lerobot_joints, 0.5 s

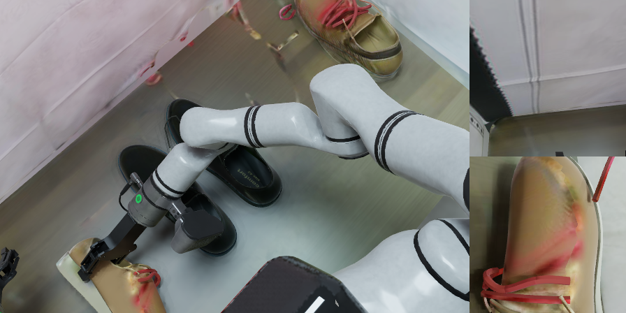R joints 49 116 -133 -35 -52 -42 -8, 341 112 84, 7 83 -56, 19 54 82, 39. L joints -20 -121 81 109 164 87 -186, 435 217 183, 58 -10 -81, -15 -99 1, 66. Camera 110 19 1024, 20 -21 -96, -73 -68 0
{"right_j1.pos": 49.1, "right_j2.pos": 115.7, "right_j3.pos": -132.8, "right_j4.pos": -35.0, "right_j5.pos": -51.9, "right_j6.pos": -42.4, "right_j7.pos": -7.6, "right_grip.pos": 60, "left_j1.pos": -19.6, "left_j2.pos": -121.0, "left_j3.pos": 81.4, "left_j4.pos": 108.9, "left_j5.pos": 164.0, "left_j6.pos": 86.7, "left_j7.pos": -186.2, "left_grip.pos": 100}

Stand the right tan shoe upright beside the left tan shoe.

{"right_j1.pos": 51.4, "right_j2.pos": 116.0, "right_j3.pos": -133.5, "right_j4.pos": -36.0, "right_j5.pos": -52.3, "right_j6.pos": -40.5, "right_j7.pos": -4.6, "right_grip.pos": 5, "left_j1.pos": -19.6, "left_j2.pos": -121.0, "left_j3.pos": 81.4, "left_j4.pos": 108.9, "left_j5.pos": 164.0, "left_j6.pos": 86.7, "left_j7.pos": -186.2, "left_grip.pos": 100}
